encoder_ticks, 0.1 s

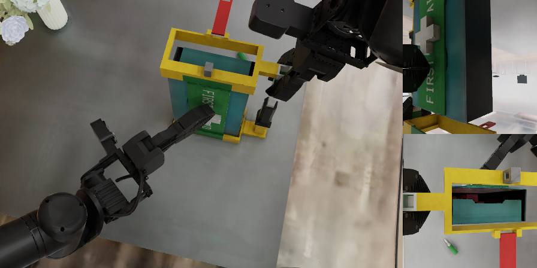R joints -119 -36 98 -97 -82 75 33, 485 -89 255, 9 25 -96, 94 -34 0, 21. L joints 96 115 63 -120 158 -6 -23, 477 38 179, 51 -86 -9, 4 -8 100, 0. Camera 197 81 901, 31 -4 -95, -12 -99 0
696,1639,3168,949,1118,2898,2423,21,3140,3358,2770,684,3845,1981,1785,0

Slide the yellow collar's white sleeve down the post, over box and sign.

706,1636,3170,945,1115,2892,2409,0,3140,3357,2770,684,3845,1982,1785,0
